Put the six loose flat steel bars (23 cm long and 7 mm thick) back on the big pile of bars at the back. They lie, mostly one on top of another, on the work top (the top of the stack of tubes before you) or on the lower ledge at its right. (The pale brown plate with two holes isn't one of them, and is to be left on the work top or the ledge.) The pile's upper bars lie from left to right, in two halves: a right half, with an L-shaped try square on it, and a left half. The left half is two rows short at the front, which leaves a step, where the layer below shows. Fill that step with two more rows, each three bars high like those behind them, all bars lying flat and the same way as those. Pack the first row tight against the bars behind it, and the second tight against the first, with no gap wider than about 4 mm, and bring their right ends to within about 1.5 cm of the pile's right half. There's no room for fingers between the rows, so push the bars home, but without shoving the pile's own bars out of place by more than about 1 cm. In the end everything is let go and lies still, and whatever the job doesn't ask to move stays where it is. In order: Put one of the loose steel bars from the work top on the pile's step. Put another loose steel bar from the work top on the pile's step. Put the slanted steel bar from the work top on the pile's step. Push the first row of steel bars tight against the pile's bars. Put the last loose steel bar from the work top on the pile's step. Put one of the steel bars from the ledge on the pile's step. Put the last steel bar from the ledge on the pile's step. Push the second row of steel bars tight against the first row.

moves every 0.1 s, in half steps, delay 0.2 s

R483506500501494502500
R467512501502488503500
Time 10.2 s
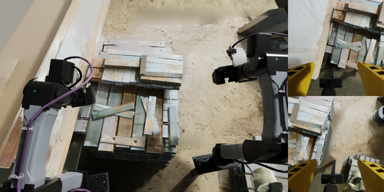C560 R588650358496589546599497516093 L435654335490590541598503519093

R440522500505478507494
R417522499510470510494
R380530498514456517489
R350534501519448524492
R329540506521440527488
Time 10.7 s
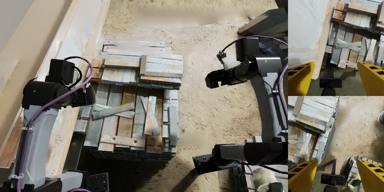C560 R578658357488589543595499530084 L435654335490590541598503519093

R323538511523440530492
R321534515524440535489
R316532515525438536492
R313534518522436536488
R308542518521434534492
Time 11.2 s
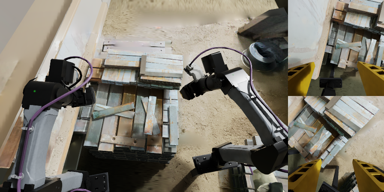C560 R547672356459583538575507566066 L435654335490590541598503519093

R308544514521430534489
R307540509524430535492
R308536507523428537488
R305536503523426537492
R305528503523426537489
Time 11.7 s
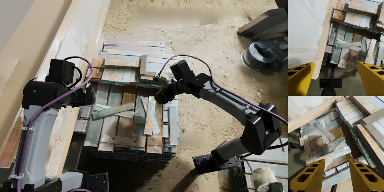C560 R510690359434574517537512592046 L435654335490590541598503519093

R301516504526424541492
R306510501525424543489
R314518495523426540493
R351538489518436534493
R384554483514446527500
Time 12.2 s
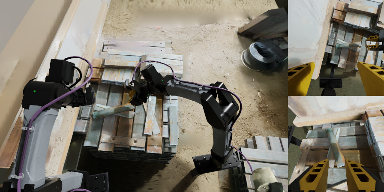C560 R478701363422562495498506600031 L435654335490590541598503519093

R434560478506462520500
R461558483504476517500
R478538486504484512500
R484526487504488512500
R487520485501490509500
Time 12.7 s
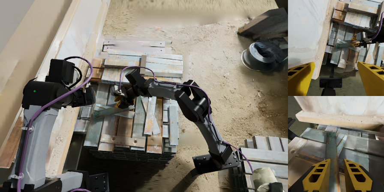C560 R465714363419556483480500598027 L435654335490590541598503519093

R492520481497490507500
R492520481495490503500
R494518480495490503500
R495520482494490502500
R495518482495492503500
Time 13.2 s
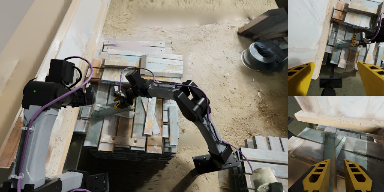C560 R464714364418554484479497598027 L435654335490590541598503519093

R496514483497492502500
R496506488498494501500
R497500492
R498500497
hold
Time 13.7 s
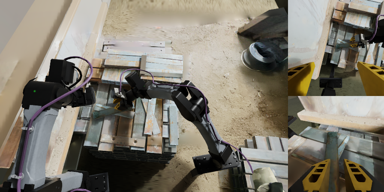C560 R463717361418553479475499597027 L435654335490590541598503519093

hold
hold
hold
hold
hold
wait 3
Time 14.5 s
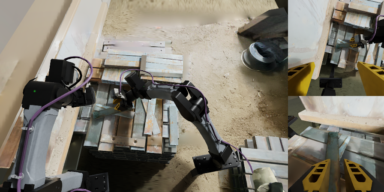C560 R463717361418553479474499597027 L435654335490590541598503519093

hold
hold
R504504495
R506506491
R508508487
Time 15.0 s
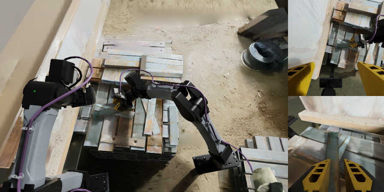C560 R463717361418553479474499597027 L435654335490590541598503519093

R509510484
R510510486
R507506493
R506500498503500505500
R500500500500500500500
hold
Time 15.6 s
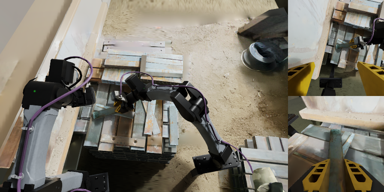C560 R464720359419554478474500596027 L435654335490590541598503519093

hold
hold
hold
R500498500501500502513
R500498500501500502513
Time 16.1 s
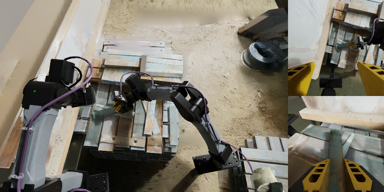C560 R464720359419554477474501596030 L435654335490590541598503519093

R500498500501500502526
R500498500501500502519
R500498500501500502510
hold
hold
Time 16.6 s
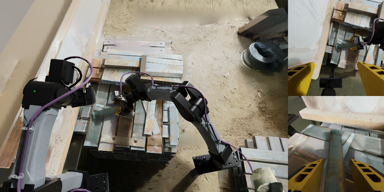C560 R464720359419554477474501596058 L435654335490590541598503519093

hold
R501504497
R502512492503502505500
R502512492
R501508494
R497494499
R500496500
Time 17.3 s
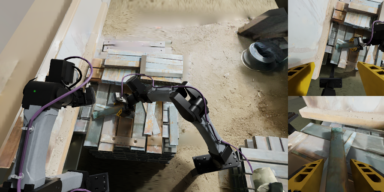C560 R464722358418552478473499596058 L435654335490590541598503519093

hold
hold
R500496500
hold
R501496502
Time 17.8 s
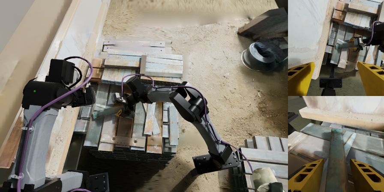C560 R464722358417552478473498596058 L435654335490590541598503519093

R501496502
R501496502
R501496502
R501496502
R501496502
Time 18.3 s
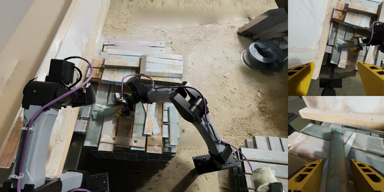C560 R464722358417552478474499597058 L435654335490590541598503519093

R501496502
R501496502
R501496502
R501496502
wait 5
R500498500500498500460
R500496500500498500460
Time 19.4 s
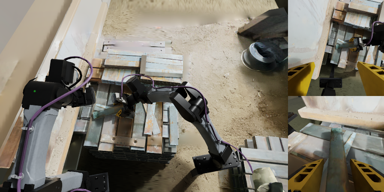C560 R464722358418553479475499597049 L435654335490590541598503519093

R499498503500498500460
R498498501500498500460
R498498501500498500460
R498458501
R498420501
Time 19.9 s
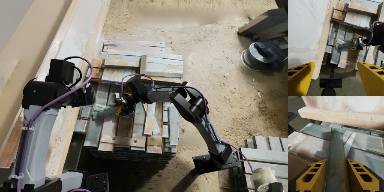C560 R465722358418553479474499597041 L435654335490590541598503519093

R498384501
R494350502503498508490
R486320507509498516490
R476296511511496524490
R474324511513494525490
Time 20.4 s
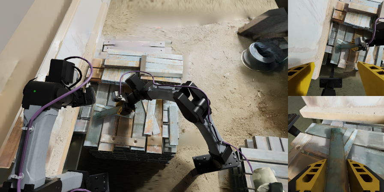C560 R468712357424561477477507597041 L435654335490590541598503519093

R476366507511494526490
R482412503509494523490
R484438499506494520490
R482440503508494522490
R479436505509494523490
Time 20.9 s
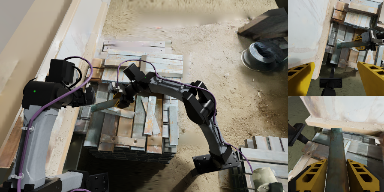C560 R467700357423560479477505597041 L435654335490590541598503519093

R479438505509494523490
R479438505509494523490
R481442504509494520490
R482452505508496519490
R486468505506498513490
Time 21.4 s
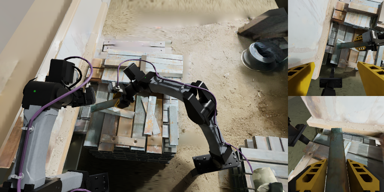C560 R466697357421557478475503597041 L435654335490590541598503519093

R493490505503500505490
R500506514503506501490
R503512525503512498490
R507512559510528498490
R511514590517542496490
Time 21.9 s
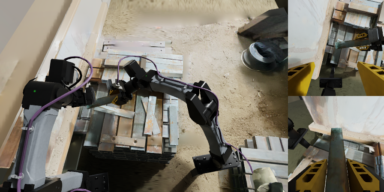C560 R464691358417552479474497596041 L435654335490590541598503519093

R521520639524560496490
R527524676528574495490
R529530694523564494490
R526538699517548493490
R519554682509532492490
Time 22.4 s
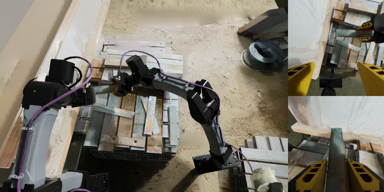C560 R466688376414550506498484599041 L435654335490590541598503519093

R520592656501522487490
R533638597491514480490
R534664552486508476490
R527654518484504477490
R518634505487502482490
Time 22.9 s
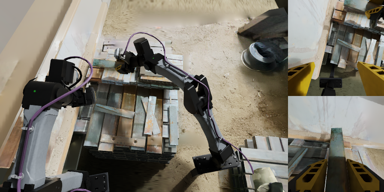C560 R470686405413545522512475596041 L435654335490590541598503519093

R510616500488502486490
R508606504491504487490
R505592507494504487490
R504586509495504489490
R504586509495506489490
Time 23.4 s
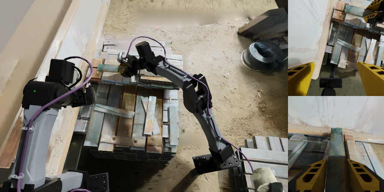C560 R471691404414548519510478597041 L435654335490590541598503519093

R504586509495506489490
R506584508495506489490
R506572508493506490490
R507544507496506491490
R503508508
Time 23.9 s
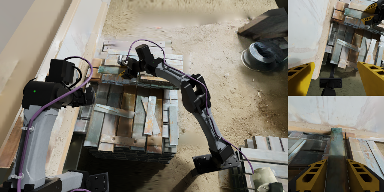C560 R472701404416551518510481598041 L435654335490590541598503519093

R502484506
R501480504
R501480504
R501482504
R501482504
R501482502
R500482500
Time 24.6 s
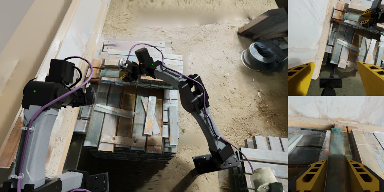C560 R472704405418553520511481598041 L435654335490590541598503519093

R501484497
R501484497
R501486497
R498486497
R498486497
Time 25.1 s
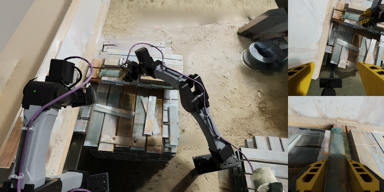C560 R472704405418554520512481597041 L435654335490590541598503519093

R499486498
R499488498
R499488498
R499494503
R498502508502500503490
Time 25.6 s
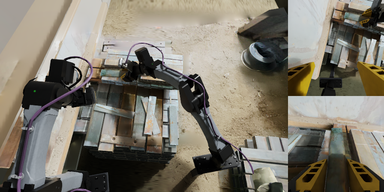C560 R472704405418553520512480597041 L435654335490590541598503519093

R497506507
R495512506
R496512505
R496512505
R496512505
R496512505
R496512505502500503514
R496512505502500503506
R497514502499500503505
R505532494491502494500
R512548489485502489500
R512550489485502489500
R512548489485502489500
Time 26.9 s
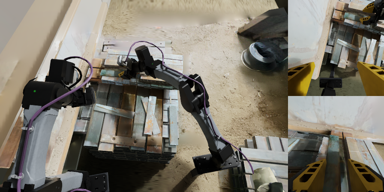C560 R470699407414546523512474596047 L435654335490590541598503519093

R511536488485502489500
R511524488488502489500
R506492477490504492500
R502460467492504496500
R494460421489508498508
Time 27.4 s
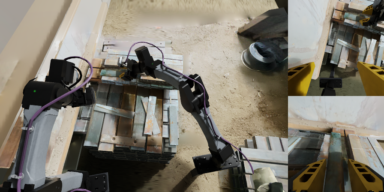C560 R471702406416550521511478597046 L435654335490590541598503519093

R486468381486512500508
R471490345484514501512
R457498340486516505507
R461506352488520508511
R468508366488526508508
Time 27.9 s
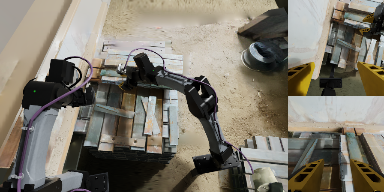C560 R470699381418555516512490599060 L435654335490590541598503519093

R474528396492526510508
R478546418494526512500
R483568461498522511500
R489582495501520509500
R488574518507516510500
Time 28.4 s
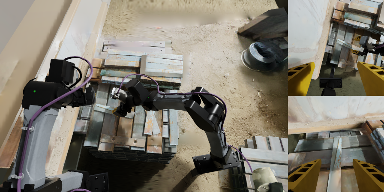C560 R466709353419557515518500598071 L435654335490590541598503519093

R493588517505512504500
R501584512502510499500
R502568510502510499500
R501548509503508501500
R503540508502508499500
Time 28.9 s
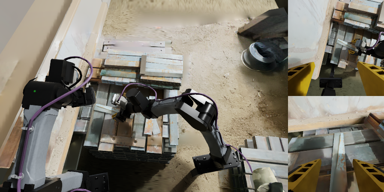C560 R465718354417553519522499598071 L435654335490590541598503519093

R506542505501508497500
R508544504499508496500
R508546504498508494500
R508546504498508494500
R508542502498506494500
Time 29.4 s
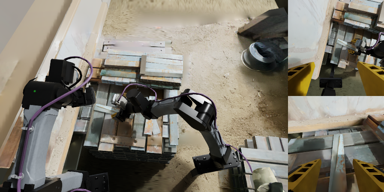C560 R464718355417551521523498597071 L435654335490590541598503519093

R506528498
R500508500
R496496501
R496496498
R498498497
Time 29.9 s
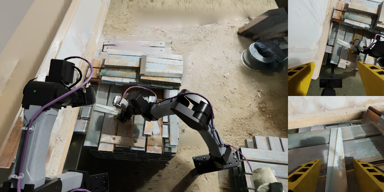C560 R466723356419553523526498597071 L435654335490590541598503519093

R498498497
R498498497
R498498497
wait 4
R498500501500500500460
R500500500500500500460
R498498501500500500460
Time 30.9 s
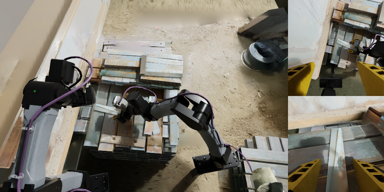C560 R465723355419553523526498597046 L435654335490590541598503519093

R500500500500500500462
R500500500500500500463
R499500503500500500463
R500458500
R500418500
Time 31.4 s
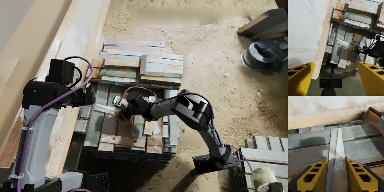C560 R465723355419553523526498597038 L435654335490590541598503519093

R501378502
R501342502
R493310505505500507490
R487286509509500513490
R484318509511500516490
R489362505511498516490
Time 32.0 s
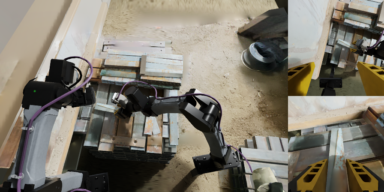C560 R467710355423561521526501596038 L435654335490590541598503519093

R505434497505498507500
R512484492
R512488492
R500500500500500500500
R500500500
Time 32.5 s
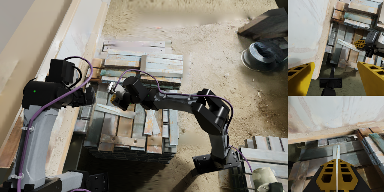C560 R464695356419554523526498596000 L435654335490590541598503519093

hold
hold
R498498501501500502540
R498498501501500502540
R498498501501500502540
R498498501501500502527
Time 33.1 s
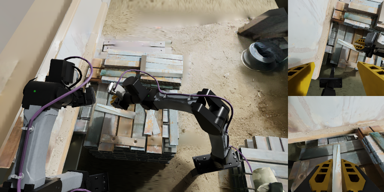C560 R464695356419554523526498596039 L435654335490590541598503519093

R498498501501500502520
R500498500501500502507
hold
hold
hold
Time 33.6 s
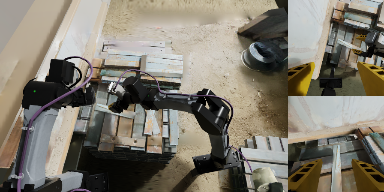C560 R464695356419554523526498596066 L435654335490590541598503519093

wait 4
R500510500
R502522499
R504556499
R506588498
R506614498
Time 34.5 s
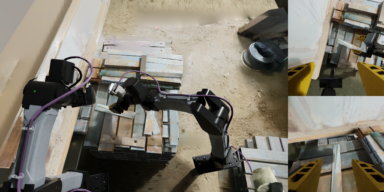C560 R465698356419553524526498596066 L435654335490590541598503519093

R506634501
R502620503
R499594506501502502500
R494556509
R492538510503502505500
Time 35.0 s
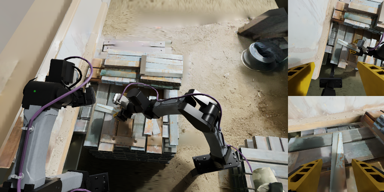C560 R468719354420556523526499596066 L435654335490590541598503519093

R496526508
R499526506
R502528503
R504530502
R506532501497502495500
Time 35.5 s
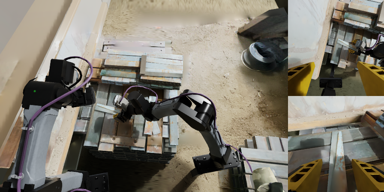C560 R466720355418552524527497596066 L435654335490590541598503519093

R506534501497502495500
R506530501497500495500
R503520501
R501506502
hold
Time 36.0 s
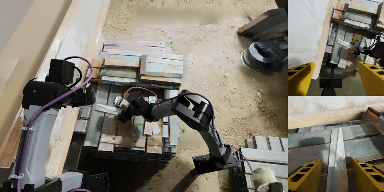C560 R466723355419553524526498596066 L435654335490590541598503519093

hold
hold
R501502502499502498460
R501502502499502498460
R500502500499500498460
R500502500499500498463
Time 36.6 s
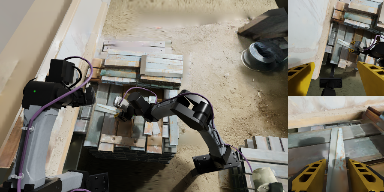C560 R466723355419553524527497596038 L435654335490590541598503519093

R500502500499500498463
R500502500499500498463
R500458500
R500416500
R502378499
R502342499
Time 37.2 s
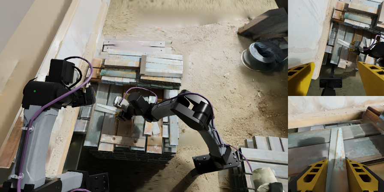C560 R466723355419554524527498596038 L435654335490590541598503519093

R495310503503500508490
R484280509509500516490
R481304511512500521490
R481342508513500523490
R489386505512500521490
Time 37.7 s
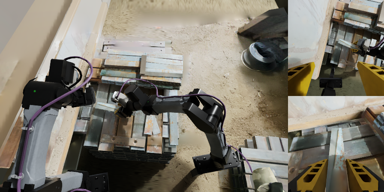C560 R468705354424562521527501596038 L435654335490590541598503519093

R491410504510500518490
R487406506512500521490
R482402510513500523490
R482402510514500524490
R482408510513500523490
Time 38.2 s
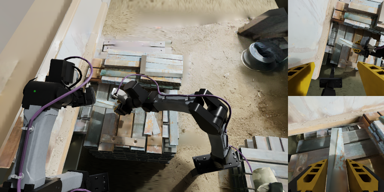C560 R469704354425563521527501596038 L435654335490590541598503519093

R484426509511500519490
R487454509509498513490
R492484506505498507490
R498506501
R498512508
